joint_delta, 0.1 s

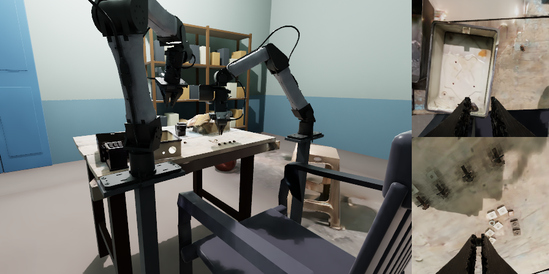R joints 59 124 96 -62 1 -92, 213 -46 44, 1 -1 -100, 49 87 0, 8. L joints -53 77 70 -69 -16 -47, 203 215 185, 36 -1 -93, -6 -100 -1, 22. Camera -519 575 245, 78 -58 -23, -59 -81 0

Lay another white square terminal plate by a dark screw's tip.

R542456475487498411492 L500500500500500500499
